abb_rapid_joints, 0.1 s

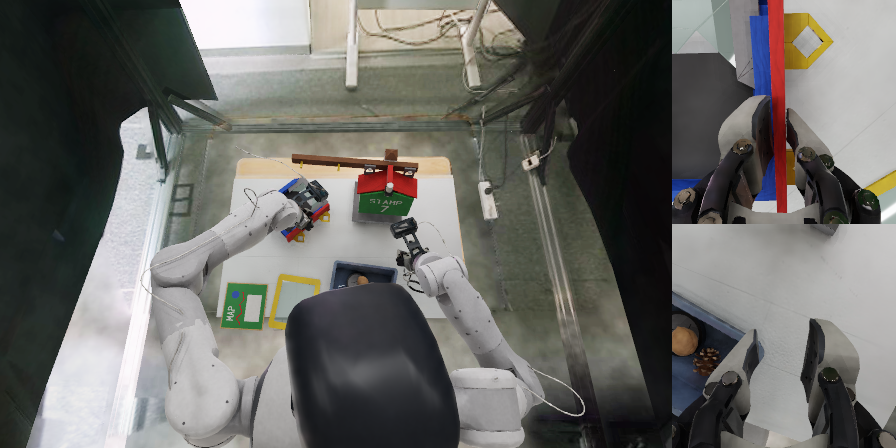R joints -87 -53 71 -127 -60 16 80, 404 -178 143, 54 20 -81, 35 -94 0, 33. L joints 20 -63 10 -67 10 -8 -42, 533 115 71, 26 -30 -92, -75 -66 0, 9. Camera 29 17 1239, 39 1 -92, 0 -100 -1
T_ROB_R: MoveAbsJ [-87.3,-52.9,70.8,-126.7,-60.2,16.1,79.9], vmax, fine, tool0;
T_ROB_R: g_MoveTo 32.6;
T_ROB_L: MoveAbsJ [19.6,-62.9,9.7,-67.1,10.3,-7.9,-41.6], vmax, fine, tool0;
T_ROB_L: g_MoveTo 8.9;

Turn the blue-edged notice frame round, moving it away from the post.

T_ROB_R: g_MoveTo 32.0;
T_ROB_L: MoveAbsJ [20.6,-64.2,8.0,-69.4,7.8,3.4,-42.6], vmax, fine, tool0;
T_ROB_L: g_MoveTo 0.0;
